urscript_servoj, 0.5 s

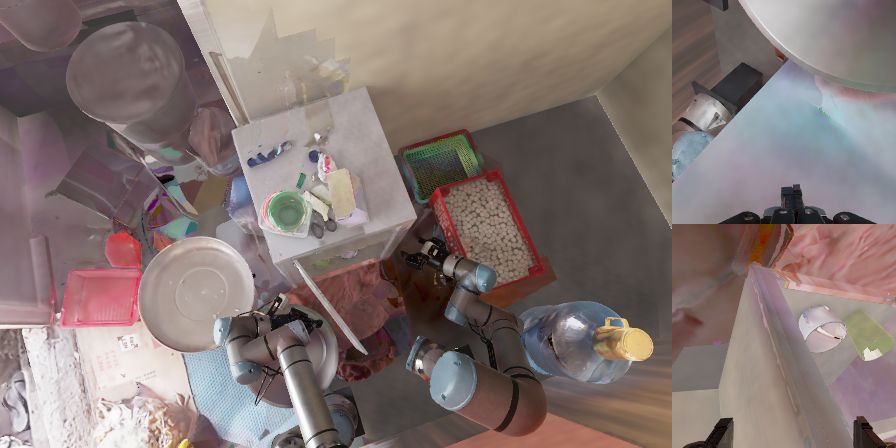R joints 47 -95 150 -161 -41 -48, 468 -204 314, 64 43 -63, -33 90 28, 87. L joints 97 -95 127 -93 -144 88, 312 182 387, -19 -84 -51, 84 13 -52, 1. Camera 266 142 1705, 25 -9 -96, -31 -95 0
servoj([0.8203, -1.6537, 2.6257, -2.8013, -0.7182, -0.8407]) # right
rq_move(1) # right
servoj([1.6995, -1.6565, 2.2215, -1.6248, -2.5081, 1.5410]) # left
rq_move(252) # left

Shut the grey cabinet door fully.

servoj([0.8063, -1.6617, 2.6085, -2.7548, -0.6971, -0.8653]) # right
rq_move(0) # right
rq_move(253) # left
